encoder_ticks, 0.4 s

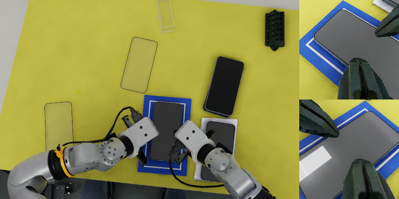R joints -18 -62 25 -32 53 41 7, 252 -87 30, 47 60 -65, 78 -62 0, 0. L joints -46 40 -50 -27 -68 51 25, 254 -28 30, 44 -61 -66, -81 -59 0, 0. Camera 144 -25 976, 20 1 -98, 7 -100 0
1845,1337,2332,1679,2645,2519,2123,0,1527,2504,1474,1743,1276,2623,2327,0

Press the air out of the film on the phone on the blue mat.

1678,1393,2376,1854,2616,2542,2216,0,1427,2476,1475,1919,1319,2599,2182,0
